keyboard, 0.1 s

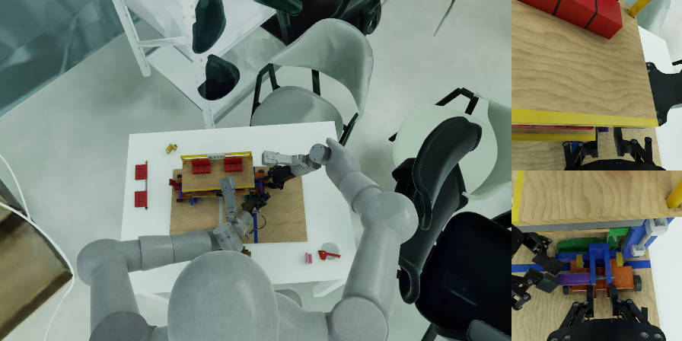R 34 1242 499, -69 73 -4, -5 0 100, 19. L 5 1227 438, 35 59 73, 83 -56 6, 20. Camera 1278, 0 92 40, 100 1 0

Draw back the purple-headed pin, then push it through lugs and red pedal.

R> x19 L> d1 f2 w2
